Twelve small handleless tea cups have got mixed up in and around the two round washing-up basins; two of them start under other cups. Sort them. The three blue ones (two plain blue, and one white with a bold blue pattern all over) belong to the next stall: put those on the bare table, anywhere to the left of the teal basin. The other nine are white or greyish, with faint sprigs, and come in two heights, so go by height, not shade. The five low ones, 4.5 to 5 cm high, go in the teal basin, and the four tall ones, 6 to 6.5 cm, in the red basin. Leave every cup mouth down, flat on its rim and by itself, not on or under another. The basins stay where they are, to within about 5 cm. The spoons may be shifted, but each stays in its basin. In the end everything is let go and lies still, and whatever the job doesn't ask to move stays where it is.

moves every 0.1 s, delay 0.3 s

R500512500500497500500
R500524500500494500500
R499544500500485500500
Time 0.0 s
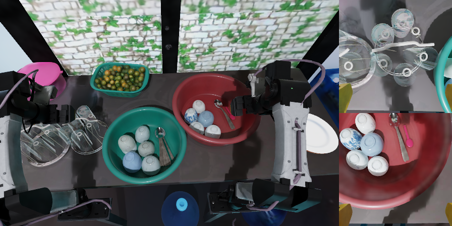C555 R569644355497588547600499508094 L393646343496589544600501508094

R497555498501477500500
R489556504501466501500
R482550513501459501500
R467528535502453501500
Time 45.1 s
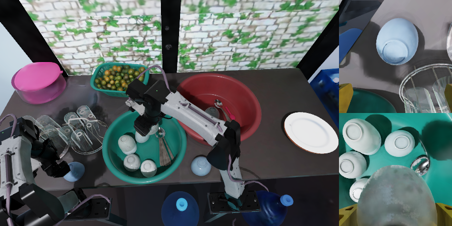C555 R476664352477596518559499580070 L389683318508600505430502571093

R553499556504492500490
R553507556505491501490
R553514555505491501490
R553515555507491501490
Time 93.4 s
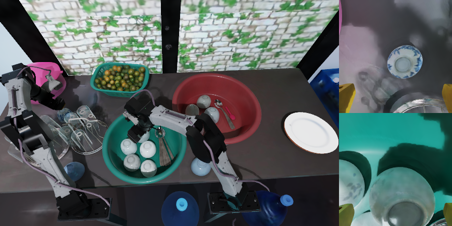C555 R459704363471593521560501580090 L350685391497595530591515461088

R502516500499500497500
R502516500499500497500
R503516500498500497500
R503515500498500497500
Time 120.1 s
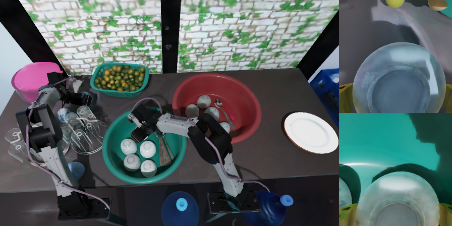C555 R458709366458585532561500579075 L373704412510584553596506474085

R504507498 L503522492495500499490
R502503500 L501505498
R501502500 L500504499
R502502500 L500504498
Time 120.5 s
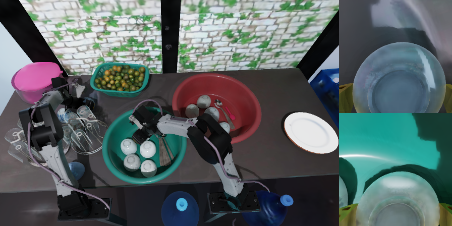C555 R460711365460586531561500579075 L374713409512588547596501474085

R502501500 L500503498
R502501500 L500503498
R502502500 L500503498
R502501500 L501503498
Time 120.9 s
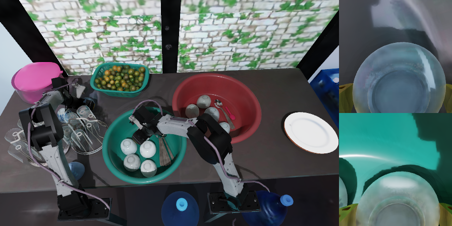C555 R460712365459586531561500579075 L374713409512587547596502473085

R502501500 L501503498
L500503498
L500503498
L500503498
R501501499500500499514 L500503498498499500514
R501501499500500499514 L500503498498499500510
R501501500500500499512 L500502499499500500509
L500498502
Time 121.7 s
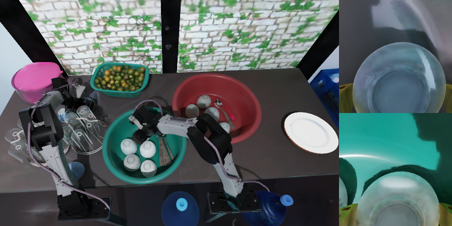C555 R460712365459586531561500579075 L374713409511587547596502473085

R498498501 L500493504
R498498501 L500493504
R493476505502500504500 L498471509505500501500
R488455509505500507500 L495450515509500503500
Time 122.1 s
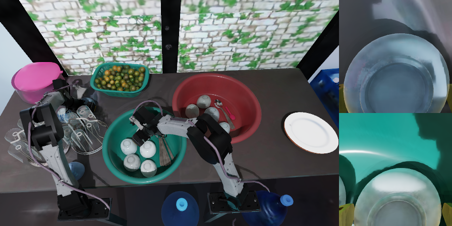C555 R461713364460587530561500579088 L374716407511589545596501474094

R487440510506500508500 L495435515510500503500
R487428510506500508500 L496425515511500503500
R492424506505500506500 L498422509508500502500
R494422505504500506500 L499421507507500502500
R495432504504500505500 L499430507506500502500
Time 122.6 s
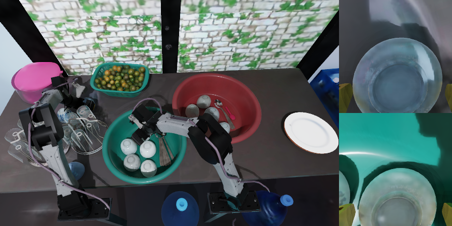C555 R461709364462588529561500579088 L374711408512589543596500474094

R496443503503500505500 L499440507506500502500
R495457503504500505500 L498455508506500502500
R495466504504500506500 L498470507506500502500
R495471504504500506500 L498481506505500501500
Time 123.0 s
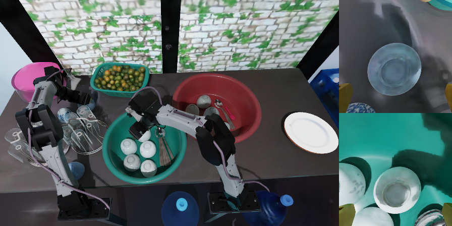C555 R461696364464589527561500579088 L374698407513590541596498474094

R495472503504500506500 L499485504504500501500
R495472503504500506500 L499485504504500501500
R495472504504500506500 L499485504504500501500
R496474503504500505500 L499485504504500501500
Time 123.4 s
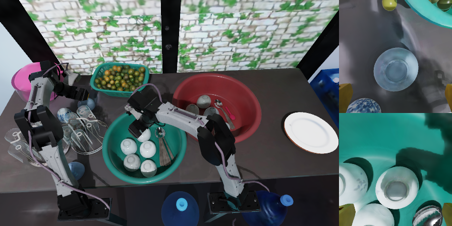C555 R461692364464590527561500579088 L374690408512590543596500474094

R497480502503500504500 L500487504503500501500
R499490500 L500490502
L500493501
R500504499 L500496499
